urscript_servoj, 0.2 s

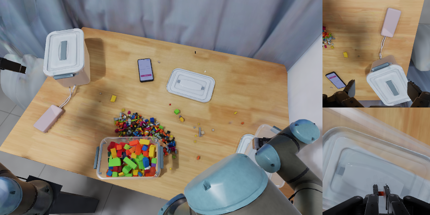R joints 49 -82 126 -134 -91 44, 418 -539 45, 0 0 -100, 100 9 0, 12. L joints 73 -125 113 -102 -82 -15, 375 413 399, 44 1 -90, -1 100 1, 88. Camera 100 -175 897, 46 13 -88, 27 -96 0
servoj([0.8588, -1.4338, 2.1972, -2.3402, -1.5846, 0.7759]) # right
rq_move(220) # right
servoj([1.2691, -2.1900, 1.9639, -1.7883, -1.4345, -0.2621]) # left
rq_move(0) # left

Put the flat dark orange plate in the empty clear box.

rq_move(247) # right
